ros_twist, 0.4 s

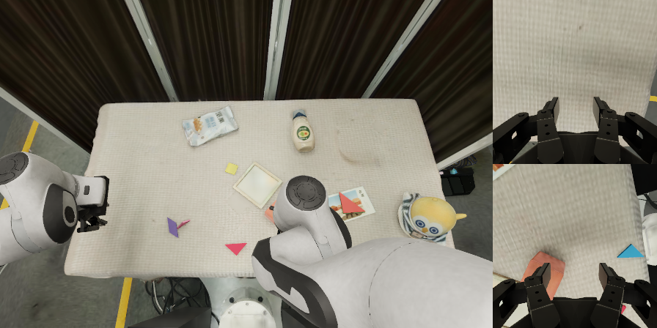R 331 -111 82, 0 0 -100, -96 27 0, 59. L 361 400 111, 0 0 -100, -99 -11 0, 42. Camera 183 -17 866, 40 2 -92, 1 -100 -1

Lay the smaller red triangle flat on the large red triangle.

right_twist: {linear: {x: -0.052, y: 0.140, z: -0.007}, angular: {x: 0.00, y: 0.01, z: 0.25}}
right_gripper: {position: 0.059}
left_twist: {linear: {x: 0.000, y: 0.000, z: 0.000}, angular: {x: 0.00, y: 0.00, z: 0.00}}
left_gripper: {position: 0.042}
